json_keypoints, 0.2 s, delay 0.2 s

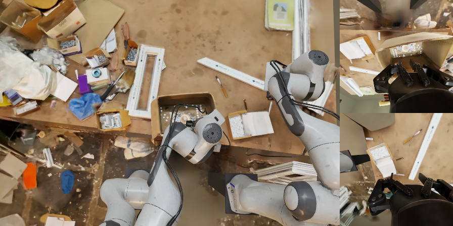R 523 -367 311, 0 0 -100, 99 -15 0, 87. L 334 0 289, 25 1 -97, 7 100 3, 36. Camera 174 135 1285, 20 1 -98, 4 -100 0
{"right": {"points": [524.0, -366.3, 431.2, 470.6, -358.9, 311.4, 576.3, -374.9, 311.0]}, "left": {"points": [304.2, -1.5, 405.4, 335.8, 28.2, 290.0, 332.1, -27.9, 288.3]}}

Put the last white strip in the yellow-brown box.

{"right": {"points": [524.0, -366.3, 431.2, 470.3, -358.8, 311.4, 576.6, -375.0, 311.0]}, "left": {"points": [271.6, -71.5, 400.6, 302.4, -44.1, 284.4, 298.8, -100.6, 283.9]}}
